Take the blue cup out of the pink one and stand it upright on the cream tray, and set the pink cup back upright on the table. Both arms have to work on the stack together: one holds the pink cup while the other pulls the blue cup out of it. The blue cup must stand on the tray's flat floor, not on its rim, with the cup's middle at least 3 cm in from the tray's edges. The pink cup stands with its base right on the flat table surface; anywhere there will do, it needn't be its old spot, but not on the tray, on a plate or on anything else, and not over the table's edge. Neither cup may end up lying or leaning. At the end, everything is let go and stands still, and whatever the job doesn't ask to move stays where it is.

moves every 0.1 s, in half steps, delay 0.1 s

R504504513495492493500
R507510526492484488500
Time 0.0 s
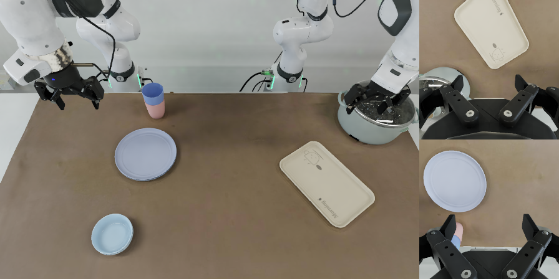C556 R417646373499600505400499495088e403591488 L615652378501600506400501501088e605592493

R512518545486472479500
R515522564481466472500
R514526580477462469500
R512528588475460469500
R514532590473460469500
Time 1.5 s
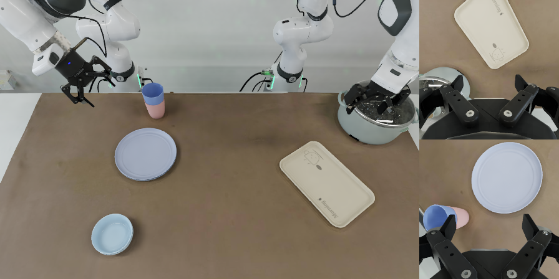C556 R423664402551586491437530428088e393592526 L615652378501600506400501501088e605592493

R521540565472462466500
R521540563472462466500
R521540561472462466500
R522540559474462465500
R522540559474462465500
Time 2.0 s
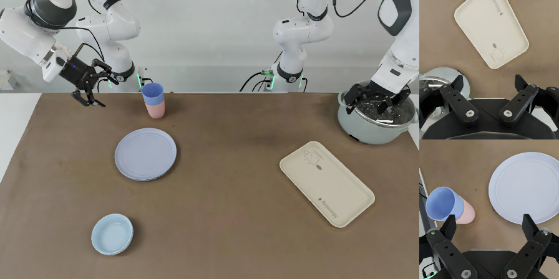C556 R425673411568574495463528411088e387594530 L615652378501600506400501501088e605592493

R522538559476460463500
R522540557476460463500
R521542553476462465500
R520548546476462465500
R519552542478462465500
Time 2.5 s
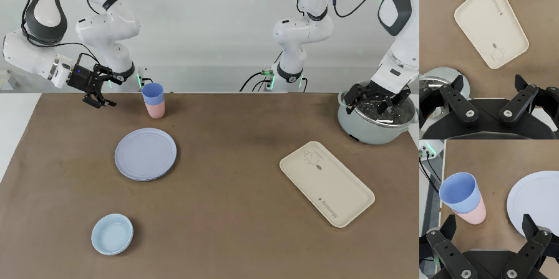C556 R427682422581559505492519402088e381594528 L615652378501600506400501501088e605592493

R517554538478460465500
R516556534480462468500
R515558529481462470500
R512540514486474479500
R507536505490484486500
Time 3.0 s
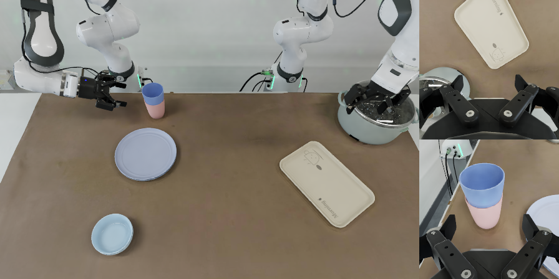C556 R430692431588544520520505402088e379592515 L615652378501600506400501501088e605592493

R506530501496492491500
R508526503496494491500
R506522503496496491500
R504512501497498493500
R504512499497500493500
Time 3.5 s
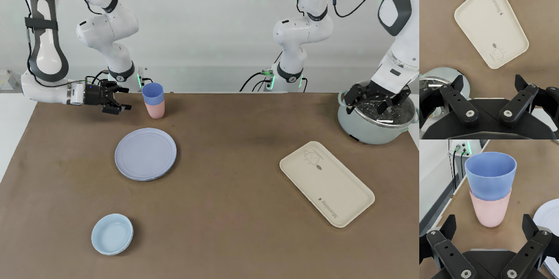C556 R431699433588541525527502404088e383590504 L615652378501600506400501501088e605592493

R507510497
R507512497499502496500
R508514499
R508516501
R508514499497502495500
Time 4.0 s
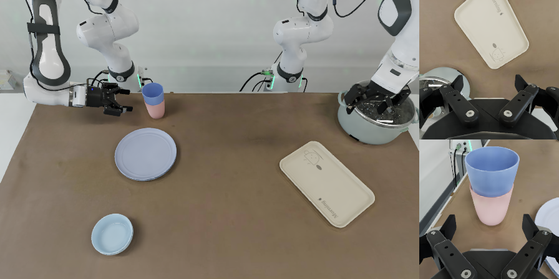C556 R432701433588541526527502404088e385590501 L615652378501600506400501501088e605592493

R506510499497504495500
R504508499497504495500
R504504499497504495500
R504502499497504495500
R504502499497504495500
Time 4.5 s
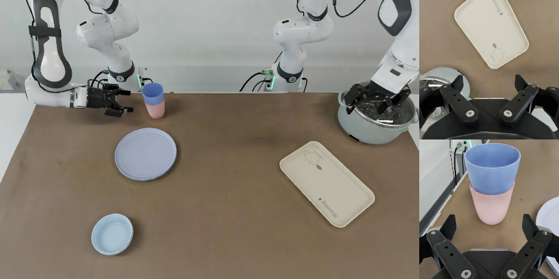C556 R432702433588541526528502404088e386590500 L615652378501600506400501501088e605592493

R504504501
R502504500
hold
hold
hold
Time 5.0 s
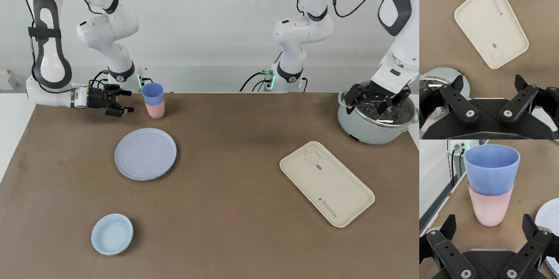C556 R433703433589539524526500403088e386590500 L615652378501600506400501501088e605592493

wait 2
R516512503 L473504511500506500500
R533522506 L445506522498514500500
R537526509 L442506526498514500500
R545530512 L428506536498518500500
R546532513 L423504543496520499500
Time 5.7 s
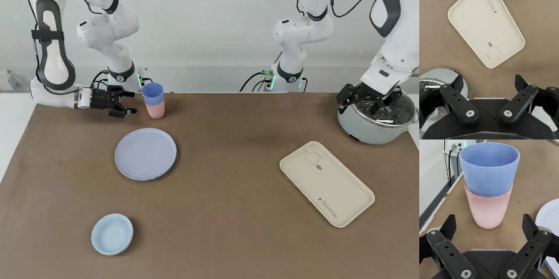C556 R436705433589539523525499403088e387590499 L609653379501600507400501505088e604591494

R548534513 L416504547494522501500
R539526511 L431504542494518501500
R539524511 L429504544494518501495
R543518510 L427506545494520501495
R549516511 L416508547493522503495
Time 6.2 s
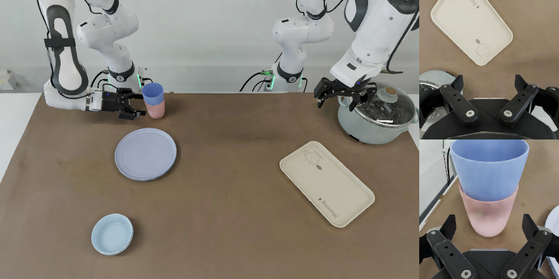C556 R444710435589539523525500403088e390590495 L596654384503600507401502516085e602590499

R543512512 L432506540493520503500
R536508513 L429506542493520503495
R533504510 L427506543493520503495
R533502510 L416508546493522503500
R527500509 L432506540493518503500
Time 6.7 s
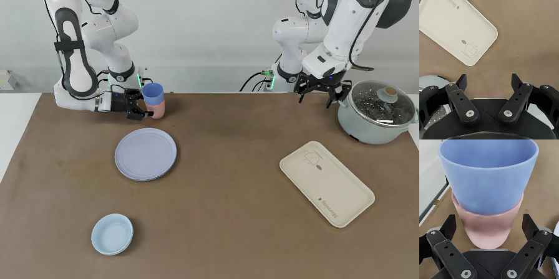C556 R450712437589539523525500403088e392590494 L582655390504600505404502528077e600590505

R525498509 L429506542493520503500
R521496508 L429504544493520503500
R521496506 L418506546493522503500
R519494506 L434504539493518503500
R515494505 L432504540493520503491
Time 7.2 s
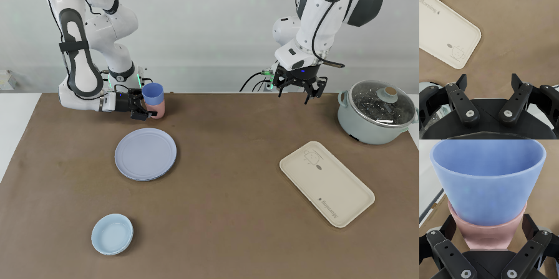C556 R454713438589539523525501403088e393590493 L567657396505600504408503539077e598590509

R511492504 L429506542495520503491
R509492504 L419506544495522503491
R508492503 L434504539495518503500
R508492503 L432504538493518503495
R508492503 L430504540493520503500
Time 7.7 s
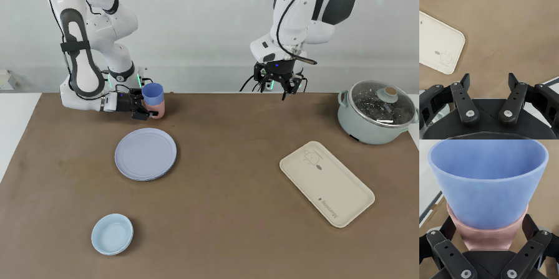C556 R454713438589540524526501403088e393590493 L554658402505600503413503550068e597590511

R506492501 L421506544493522503500
R504492501 L434504539495518503500
R502492500500500498460 L432504540495518503500
R502494500500500498460 L430506538495518505500
R500496500500500500460e485500505 L419508540495520505500
